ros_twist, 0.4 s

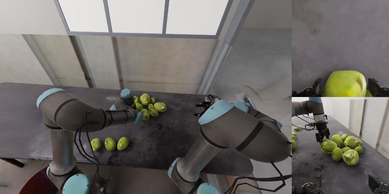R 531 -352 191, 29 83 -47, 95 -32 1, 87. L 566 115 26, 11 -12 -99, 63 78 -2, 88. Camera -102 -17 949, 70 4 -71, 6 -100 1

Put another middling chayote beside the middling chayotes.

right_twist: {linear: {x: 0.000, y: 0.000, z: 0.000}, angular: {x: 0.00, y: 0.00, z: 0.00}}
right_gripper: {position: 0.087}
left_twist: {linear: {x: -0.001, y: 0.000, z: 0.001}, angular: {x: 0.00, y: 0.00, z: 0.00}}
left_gripper: {position: 0.088}
